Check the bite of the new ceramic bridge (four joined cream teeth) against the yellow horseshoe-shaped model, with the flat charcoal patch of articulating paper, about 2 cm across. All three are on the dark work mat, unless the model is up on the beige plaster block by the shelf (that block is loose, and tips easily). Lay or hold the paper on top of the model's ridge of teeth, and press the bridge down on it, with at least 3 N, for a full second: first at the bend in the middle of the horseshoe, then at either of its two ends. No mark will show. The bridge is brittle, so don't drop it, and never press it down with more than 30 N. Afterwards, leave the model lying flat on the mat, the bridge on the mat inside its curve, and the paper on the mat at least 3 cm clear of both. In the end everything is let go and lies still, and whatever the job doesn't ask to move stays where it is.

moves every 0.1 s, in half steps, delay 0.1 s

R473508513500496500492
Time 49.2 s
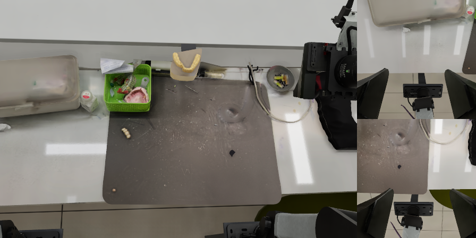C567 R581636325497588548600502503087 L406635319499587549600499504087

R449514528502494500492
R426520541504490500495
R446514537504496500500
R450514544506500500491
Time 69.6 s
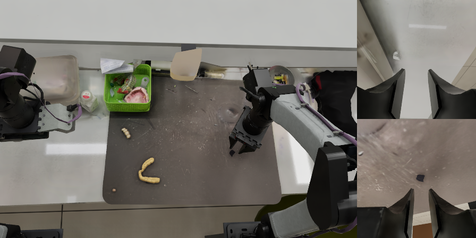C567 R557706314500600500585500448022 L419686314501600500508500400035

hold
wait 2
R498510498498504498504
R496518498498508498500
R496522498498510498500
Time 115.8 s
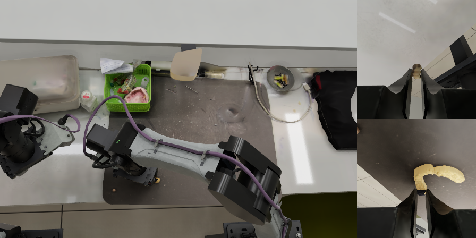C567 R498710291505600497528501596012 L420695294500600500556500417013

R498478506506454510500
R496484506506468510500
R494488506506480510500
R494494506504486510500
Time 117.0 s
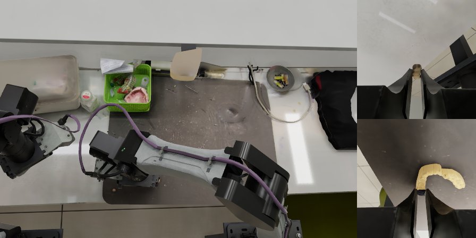C567 R499711291502600498504501600013 L420695294500600500556500417013

R496492504
R496492504
R496492504
R496492504
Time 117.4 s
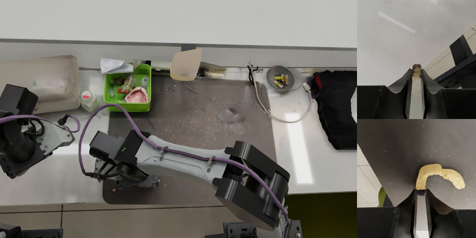C567 R499711291502600498503502600013 L420695294500600500556500417013

R496494504
R496494504
R496494504502500502514
R496494504502500502513
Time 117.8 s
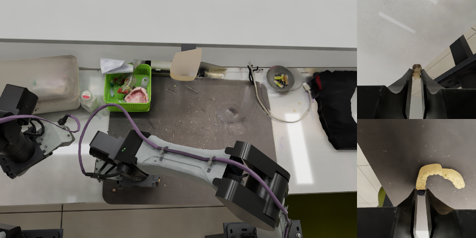C567 R499711291502600499502501600014 L420695294500600500556500417013

R498494502502502502510
R500496502
R502496500
hold
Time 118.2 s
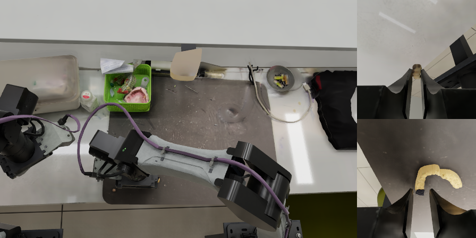C567 R498710292500600499502501600025 L420695294500600500556500417013

R502490500
R502480498
R502470500
R504462498
R520452497
R536448496496500494500
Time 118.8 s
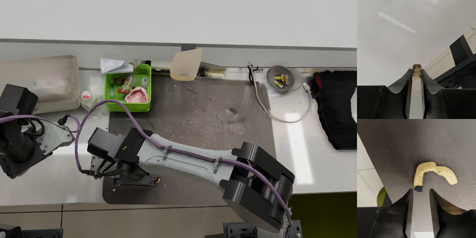C567 R497706292497600501502500600025 L420695294500600500556500417013

R564454495496500492500 L530498501500498500490
R584464496496500492500 L560496501500494500490
R606476497494500490500 L584492500502490500490
R588492494495500486500 L562494499502486500490
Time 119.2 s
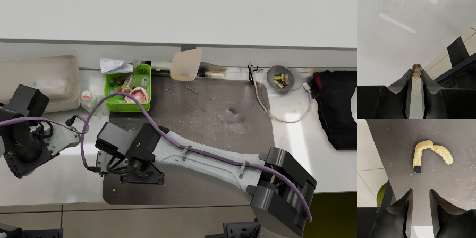C567 R503698293495600502503498600025 L426694294500600499554499416013

R584496494495498488500 L560494499502480500490
R586496492495496488500 L568496499500478500490
R602494493495496488500 L586496498500480500490
R580492496494498490500 L564496497500482500490
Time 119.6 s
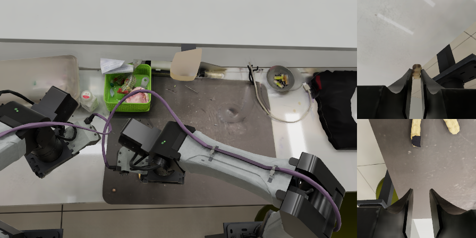C567 R514696293496600502503499600025 L437694294500600499557500418013

R580496494494496490500 L562498497500480498490
R588500492492496490500 L570498499500478498490
R607502491493496488500 L588498498500480500490
R582500492492496490500 L566500499502484500490
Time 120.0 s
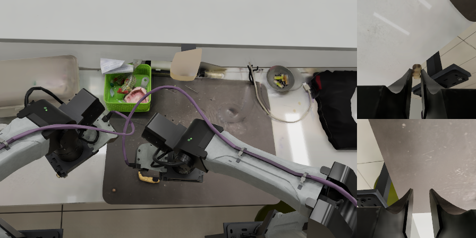C567 R525694294496600502504498600025 L448693294499600499562500422013

R579502490492494490500 L564502499502480500490
R587506488491494488500 L568502497500478500490
R605508487491496488500 L586504498500480500490
R583506486490496490500 L564504497500484500490
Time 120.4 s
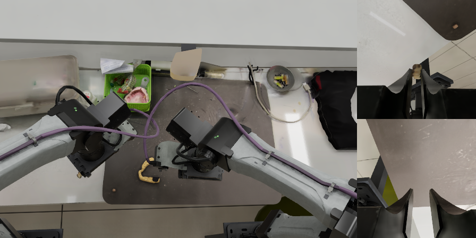C567 R536693295496600503505497600025 L460693294500600500567500426013

R581506484490494490500 L562506497500480500490
R585510484490492490500 L568508497500478500490
R601512483488494489500 L586510498500478500490
R579508482488494489500 L562510495498484500490
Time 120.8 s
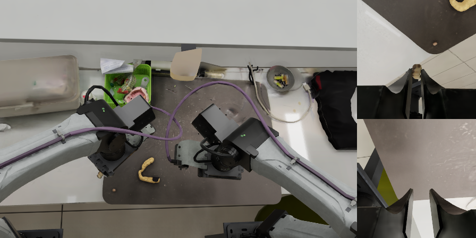C567 R547692296496600504506496600025 L472694294500600500572500430013

R575510482488492489500 L560512495498482500490
R581512482488490489500 L564514495498480502490
R599516481486492491500 L584518494498480502490
R575512480486492491500 L561516491498484502490
